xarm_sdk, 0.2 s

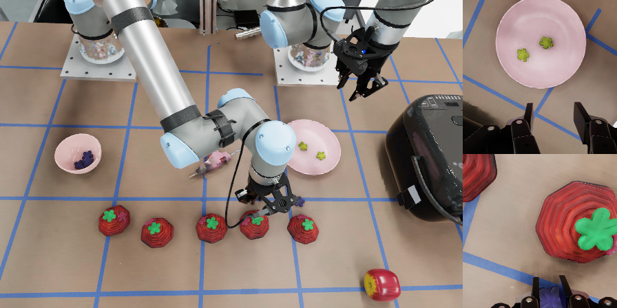R 557 141 18, -1 0 -100, 39 -92 0, 22. L 347 360 236, 0 0 -100, -86 -51 0, 44. Camera 857 11 802, -49 7 -87, 2 100 7
right.set_servo_cartesian([557.2, 141.0, 17.6, -179.9, 0.3, 23.3])
right.set_gripper_position(217)
left.set_servo_cartesian([347.1, 360.5, 236.4, 179.8, -0.2, -59.6])
left.set_gripper_position(424)

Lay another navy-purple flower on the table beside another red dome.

right.set_servo_cartesian([557.4, 141.0, 15.6, -179.9, 0.2, 23.2])
right.set_gripper_position(0)
left.set_servo_cartesian([347.3, 360.5, 236.3, 179.9, -0.2, -59.7])
left.set_gripper_position(422)
